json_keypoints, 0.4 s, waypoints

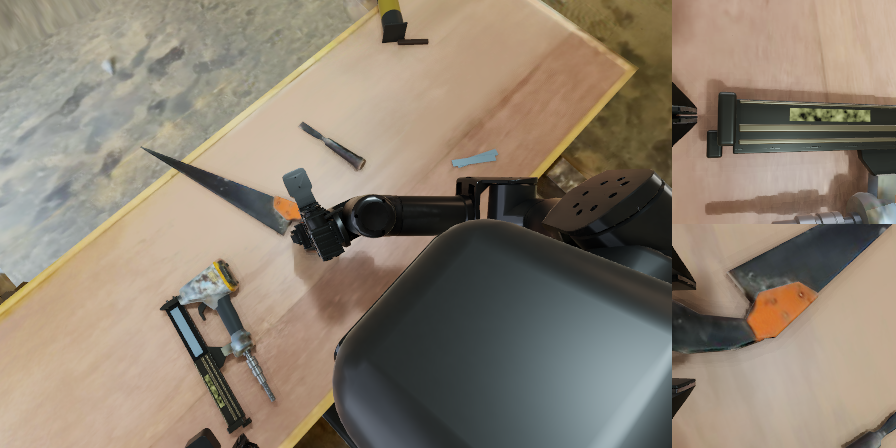R 370 -85 92, 32 -12 -94, -33 -94 0, 66. L 136 349 36, 32 -8 -94, -15 -99 3, 0. Camera 166 39 904, 20 -20 -96, -70 -71 0
{"right": {"points": [331.3, -71.0, 204.5, 384.0, -44.5, 91.6, 355.6, -125.5, 91.9]}, "left": {"points": [97.7, 357.7, 149.2, 134.9, 338.8, 36.3, 137.9, 358.6, 35.7]}}

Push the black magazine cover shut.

{"right": {"points": [331.5, -71.3, 204.4, 384.1, -44.8, 91.4, 355.6, -125.8, 91.8]}, "left": {"points": [146.5, 351.9, 148.9, 183.7, 333.2, 35.9, 186.8, 353.0, 35.4]}}
